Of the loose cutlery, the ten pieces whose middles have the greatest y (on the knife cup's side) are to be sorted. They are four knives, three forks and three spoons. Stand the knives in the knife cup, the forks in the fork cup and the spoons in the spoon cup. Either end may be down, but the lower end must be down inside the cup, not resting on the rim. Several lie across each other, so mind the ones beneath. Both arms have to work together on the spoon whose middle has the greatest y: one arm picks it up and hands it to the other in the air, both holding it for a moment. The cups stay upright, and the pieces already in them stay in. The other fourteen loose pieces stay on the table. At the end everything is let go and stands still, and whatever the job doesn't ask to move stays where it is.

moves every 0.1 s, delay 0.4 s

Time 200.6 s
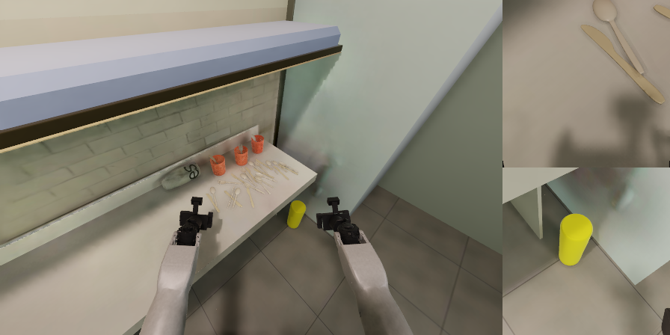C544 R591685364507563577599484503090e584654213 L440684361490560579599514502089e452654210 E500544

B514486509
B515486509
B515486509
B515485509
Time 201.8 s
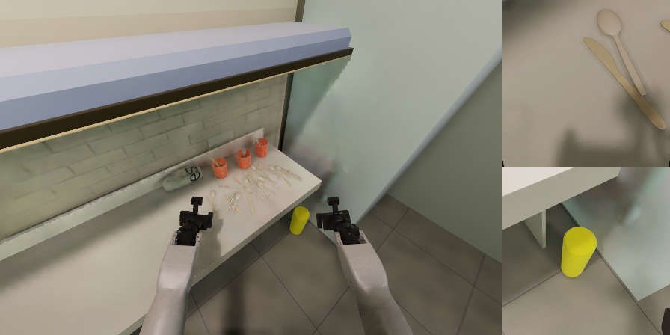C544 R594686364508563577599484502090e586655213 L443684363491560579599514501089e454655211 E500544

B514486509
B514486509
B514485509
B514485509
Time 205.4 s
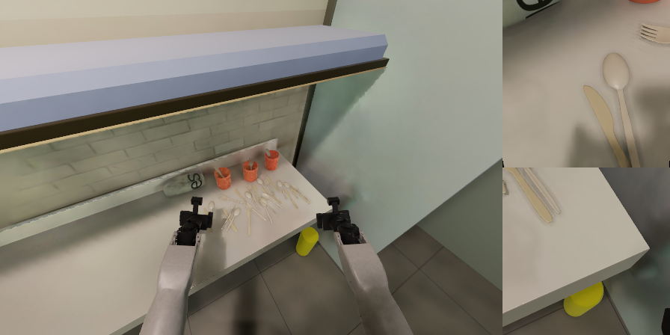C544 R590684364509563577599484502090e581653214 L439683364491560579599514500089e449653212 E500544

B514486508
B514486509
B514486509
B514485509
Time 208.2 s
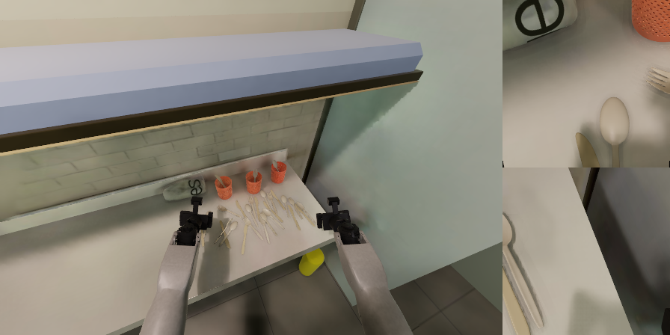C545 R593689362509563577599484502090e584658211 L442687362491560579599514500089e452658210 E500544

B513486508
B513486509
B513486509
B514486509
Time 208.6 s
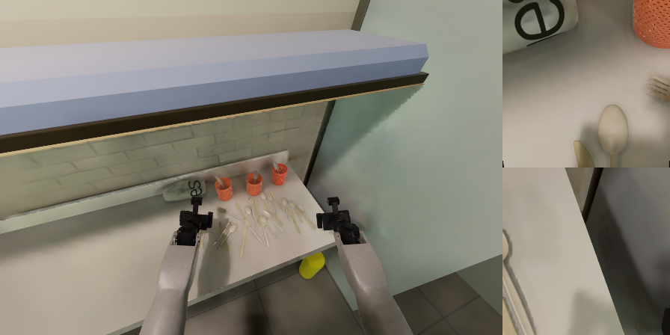C544 R590687363509563577599484502090e580656212 L439686363491560579599514500089e448656211 E500544

B514485509
B514485509
B514485509
B514485509
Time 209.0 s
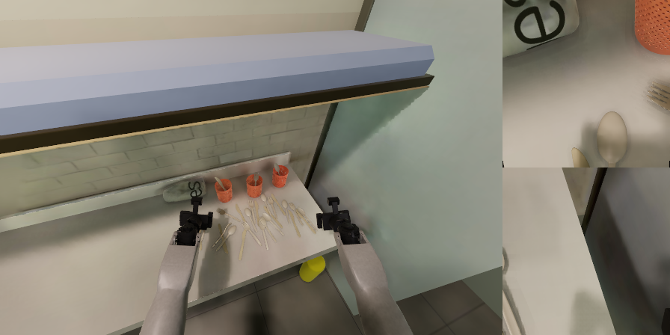C544 R590682362509563577599484502090e581651212 L440681362491560579599514500089e450651210 E500544

B510489506
B507492503
B504496501
hold
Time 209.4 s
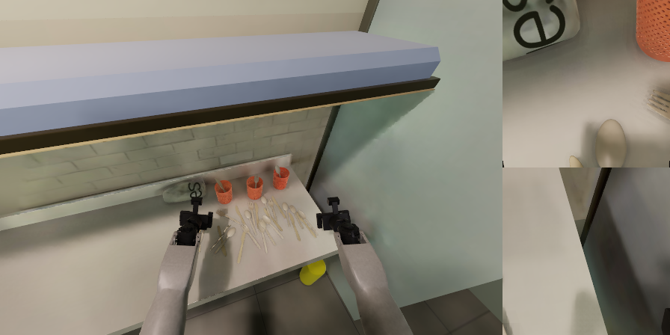C544 R592687364509563577599484502090e582656213 L441686364491560579599514500089e450656212 E500544

hold
hold
hold
L501500493
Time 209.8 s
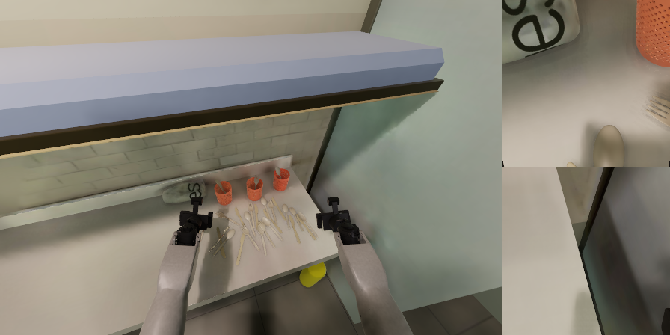C544 R591685360509563577599484502090e582654209 L440684360491560579599514500089e450654208 E500544

L502501486499501500500
L502505478497502500495
L502506476496503500495
L501506476496503500477
L501506476496503500480
L502507478496503500468
L502508479496503500480
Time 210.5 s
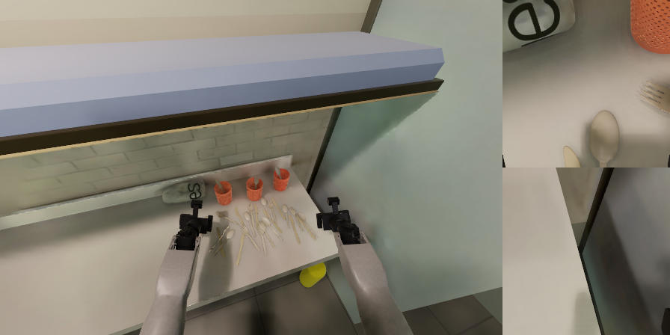C544 R591685360509563577599484502090e582654209 L441684356492561579599514499088e449654205 E500544

L502510482496503501472
L502512484496503501485
L501513488496503500488
L500513492497502500500
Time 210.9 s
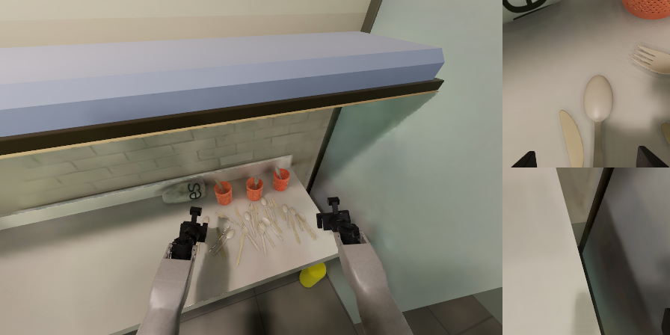C544 R591685360509563577599484502090e582654209 L441687346495566575599514494047e446653197 E500544

L499509496
L501508497
L501509497
L501510497
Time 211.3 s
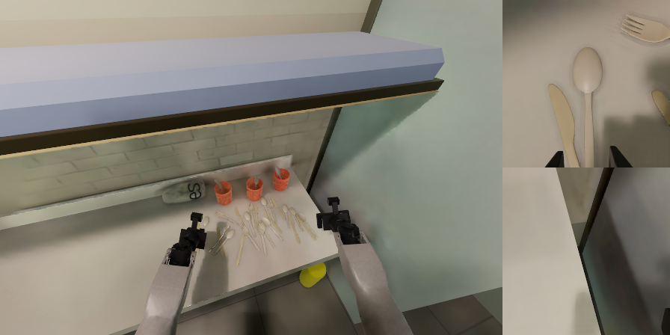C544 R591685360509563577599484502090e582654209 L442690342498569573598514489024e443652194 E500544

L501507498
L500507498
L500508499
L500508498
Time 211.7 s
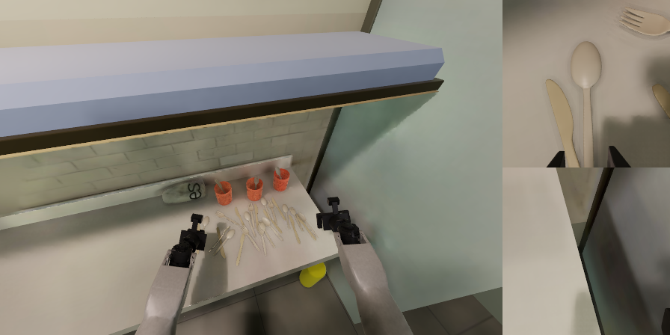C544 R591685360509563577599484502090e582654209 L442692341498569572598514489023e443652193 E500544

L501505499
hold
hold
hold
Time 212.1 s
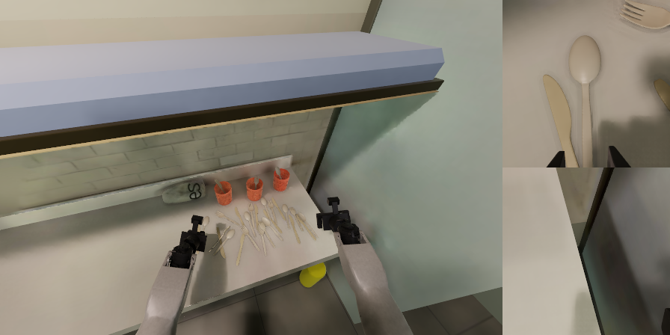C544 R591685360509563577599484502090e582654209 L442695341499569572598514488023e443652193 E500544

hold
L499505504
L499509510
L498514513500499500493
L498511515501498500493
L499509513
L500509510500498499500
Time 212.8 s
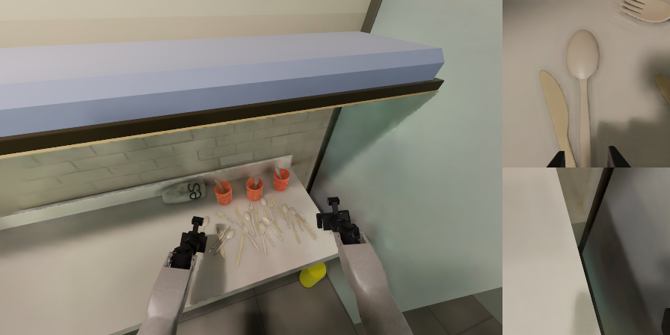C544 R591685360509563577599484502090e582654209 L442698341499570572598514488023e443652194 E500544

L500505507
L500504505
L500505503
L499507502
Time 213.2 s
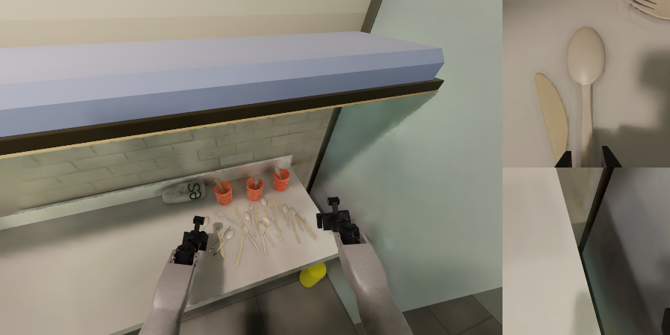C544 R591685360509563577599484502090e582654209 L441703345497570572599514490016e444653198 E500544

L499507503
L500506503
L501503503
L501501502
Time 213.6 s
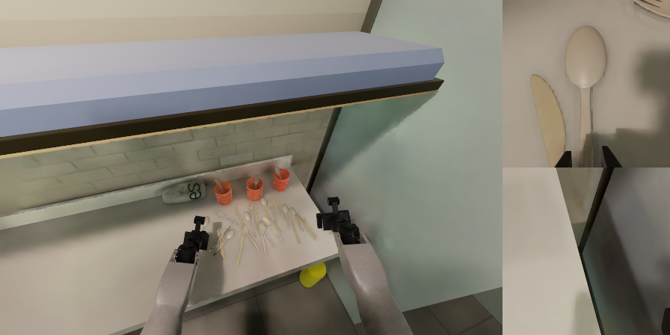C544 R591685360509563577599484502090e582654209 L441705346497570572599513491016e445653199 E500544

L501499502
L501498502
L501498502
L500499502
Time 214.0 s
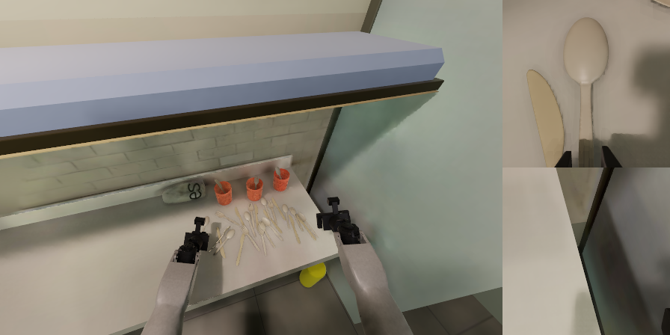C544 R591685360509563577599484502090e582654209 L441708346497570571599513491016e446653200 E500544

hold
hold
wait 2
L500502500
L499504500
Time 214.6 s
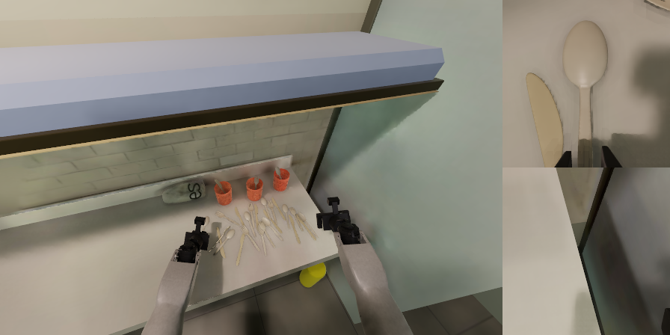C544 R591685360509563577599484502090e582654209 L441708347497570572599513491016e446653201 E500544

L499506500
L499507500
L500507500
L500505500
L501504500
L500503500
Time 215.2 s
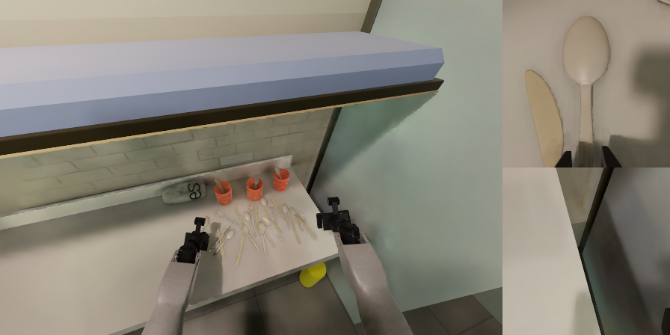C544 R591685360509563577599484502090e582654209 L441709347497570572599513491016e446653201 E500544

L500503500
L500503500
L500503499499500500484
L500503499499500500484
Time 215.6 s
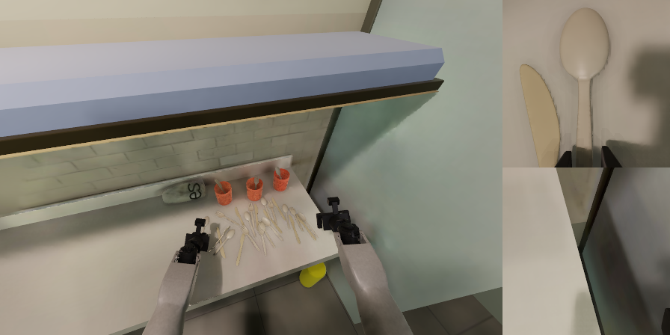C544 R591685360509563577599484502090e582654209 L441711347497570572599513491016e446653201 E500544

L501502499499500500492
L501502499499500500492
L501502499499500500492
L501502499
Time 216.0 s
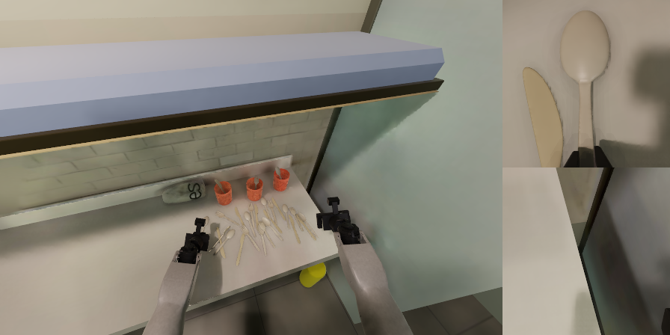C544 R591685360509563577599484502090e582654209 L440711347496569572599514492008e446653201 E500544

L501502498
L501502498
L501501499
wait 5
R493497499 L501490498501500500506
R486494498501499501500 L501480496
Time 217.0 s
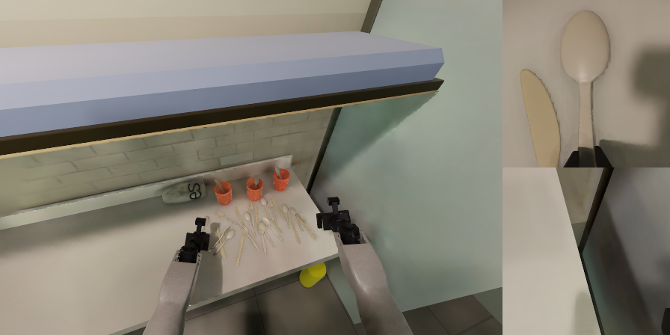C544 R591685360509563577599484502090e581654209 L441711348496569572599514491008e446653202 E500544

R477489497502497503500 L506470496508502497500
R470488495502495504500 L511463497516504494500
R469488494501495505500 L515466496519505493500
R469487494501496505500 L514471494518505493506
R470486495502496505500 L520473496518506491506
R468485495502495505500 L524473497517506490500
